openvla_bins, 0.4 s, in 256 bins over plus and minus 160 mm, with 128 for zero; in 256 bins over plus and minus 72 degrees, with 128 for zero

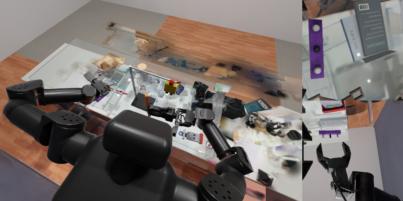R -12 60 813, -95 -20 25, -7 -64 -77, 30. L -390 -45 993, -33 18 93, 68 -64 36, 103. Camera 894, 0 -51 -86

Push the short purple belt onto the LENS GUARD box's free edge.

128 128 128 128 128 128 0 122 132 146 128 126 125 255
